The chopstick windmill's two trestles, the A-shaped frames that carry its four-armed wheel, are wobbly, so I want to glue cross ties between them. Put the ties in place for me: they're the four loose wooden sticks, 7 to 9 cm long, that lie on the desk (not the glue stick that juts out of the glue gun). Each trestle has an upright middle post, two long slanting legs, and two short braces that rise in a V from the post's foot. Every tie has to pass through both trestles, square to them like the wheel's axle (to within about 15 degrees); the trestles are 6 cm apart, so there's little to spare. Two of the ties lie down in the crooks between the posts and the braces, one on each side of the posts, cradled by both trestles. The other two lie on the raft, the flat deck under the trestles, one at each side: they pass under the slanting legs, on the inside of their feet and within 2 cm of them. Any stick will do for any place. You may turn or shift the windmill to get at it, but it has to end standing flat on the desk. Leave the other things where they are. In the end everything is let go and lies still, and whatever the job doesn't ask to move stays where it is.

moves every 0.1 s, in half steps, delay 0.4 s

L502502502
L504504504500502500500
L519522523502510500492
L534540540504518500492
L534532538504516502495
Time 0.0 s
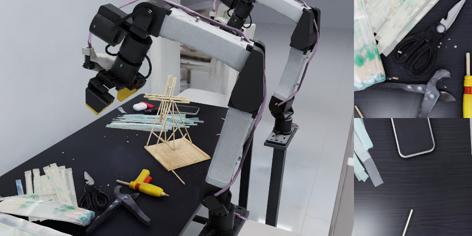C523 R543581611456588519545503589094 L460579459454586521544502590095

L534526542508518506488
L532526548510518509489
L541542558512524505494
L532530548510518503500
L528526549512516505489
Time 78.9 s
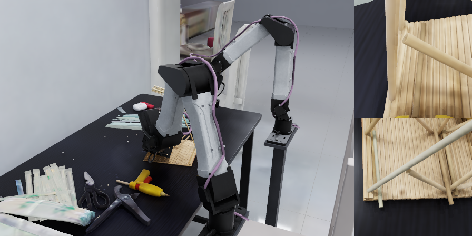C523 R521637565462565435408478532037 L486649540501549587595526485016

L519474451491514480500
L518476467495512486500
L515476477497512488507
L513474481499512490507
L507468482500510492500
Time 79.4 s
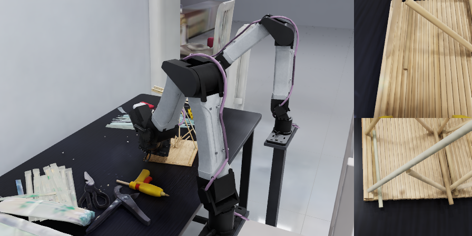C523 R521637565462565435408478532037 L487645530510554584597514480029

L505462484502508494500
L505460486502510494500
L505462488502510494500
L502464492504508496500
L502466492504508496500
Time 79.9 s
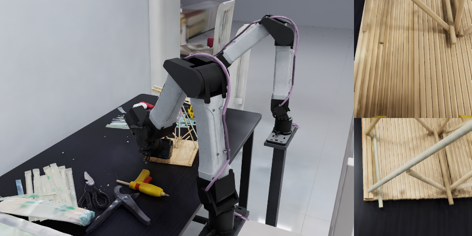C523 R521637565462565435408478532037 L489645525517558580597504476036

L502468496506506498500
L500468500506506498500
L500468502508504500500
L498466504508504500500
L498466504508504500500
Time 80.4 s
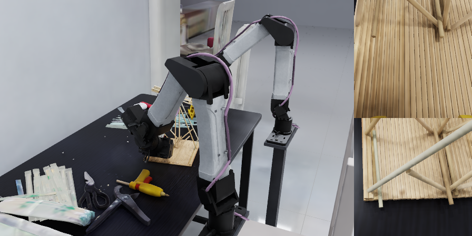C523 R521637565462565435408478532037 L490644522520559578597501474036

L498472504508504502500
L500482504506504500500
L502496500
hold
hold
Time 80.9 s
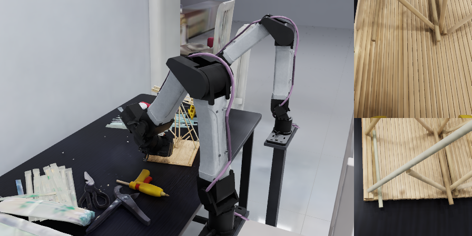C523 R521637565462565435408478532037 L490641522521557579596501473036

hold
hold
hold
hold
hold
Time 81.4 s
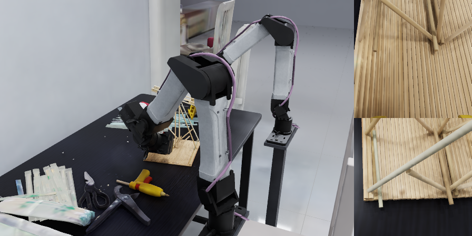C523 R521637565462565435408478532037 L490639522523556580596501472036

hold
hold
hold
hold
hold
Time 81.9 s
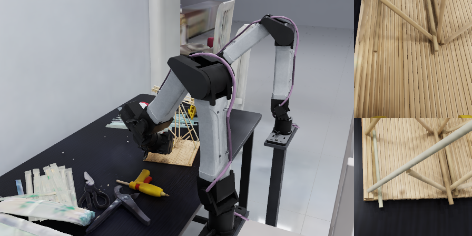C523 R521637565462565435408478532037 L490639522523556580596501472036

hold
hold
hold
hold
hold
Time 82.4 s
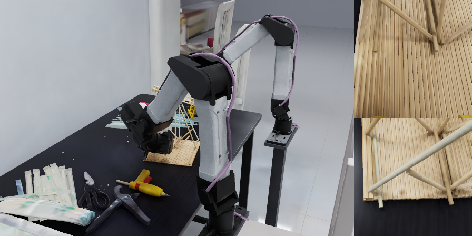C523 R521637565462565435408478532037 L490639522523556580596501472036

done
